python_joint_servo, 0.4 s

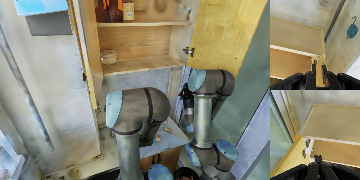R joints 71 -68 146 -302 -89 7, 389 -199 632, 70 -22 68, 25 97 6, 1. L joints 83 -81 149 -279 -82 -10, 404 334 643, 87 5 50, 8 97 -23, 15. Camera -269 436 1055, 82 -31 -49, -35 -94 0
right.servo_j([1.231, -1.181, 2.554, -5.277, -1.549, 0.115])
right.gripper.move(0.001)
left.servo_j([1.445, -1.414, 2.607, -4.876, -1.429, -0.167])
left.gripper.move(0.015)

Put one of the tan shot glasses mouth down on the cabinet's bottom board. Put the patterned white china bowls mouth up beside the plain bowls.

right.servo_j([1.313, -1.112, 2.550, -5.295, -1.602, 0.061])
right.gripper.move(0.000)
left.servo_j([1.414, -1.416, 2.633, -4.821, -1.386, -0.209])
left.gripper.move(0.042)
